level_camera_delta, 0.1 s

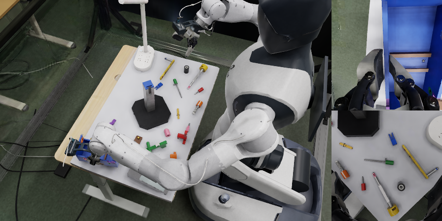R 67 1011 1001, -61 72 -34, -41 9 91, 126. L -315 1188 508, -34 94 6, 18 0 98, 6. Camera 1244, 0 84 54, 100 0 0

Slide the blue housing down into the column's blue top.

R500500500500500500500 L500500500500500500494
